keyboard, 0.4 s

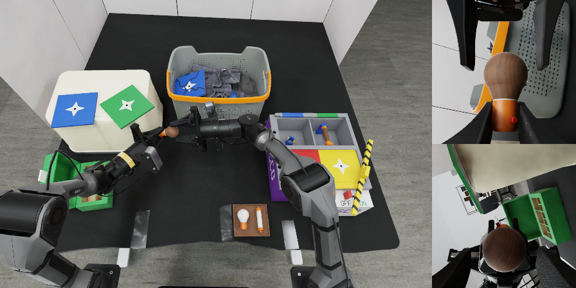R -106 654 417, -98 20 3, 18 93 -32, 55. L -156 665 419, 59 14 80, 18 94 -30, 19. Camera 857, 2 87 50, 100 -2 0

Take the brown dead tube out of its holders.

R> d94 r14 s4 i11 l14 x19 L> a6 f9 s8 k3 j5 x12
